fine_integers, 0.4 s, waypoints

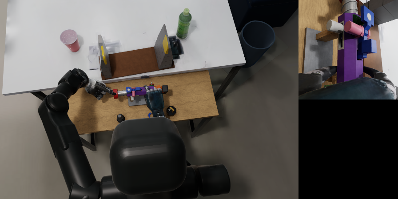R 448 -23 61, 64 48 -59, 68 -1 73, 41, tips -19 92 158, -25 153 172, -25 101 110, -42 106 103, -57 111 98. L 453 127 66, -45 -86 -23, 44 1 -90, 46, tips 7 88 166, 3 145 183, 26 102 112, 42 102 104, 58 110 101. Camera 7 -12 1219, 32 -2 -95, -11 -99 -1
44837,-2310,6129,16535,20378,12842,4051,-1944,9210,15772,-2498,15302,17238,-2484,10067,10963,-4171,10565,10304,-5714,11129,9790,45281,12695,6583,-10331,-21917,19127,4623,660,8757,16595,347,14502,18275,2595,10190,11216,4206,10245,10357,5781,10957,10103

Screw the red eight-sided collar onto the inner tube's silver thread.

44707,-1982,6056,16503,20494,12855,0,-1943,9150,15788,-2497,15370,17246,-2485,10067,10963,-4171,10564,10304,-5716,11128,9794,45250,13095,6786,-13620,-23077,18746,0,662,8675,16610,347,14488,18272,2594,10191,11214,4206,10245,10357,5781,10957,10103
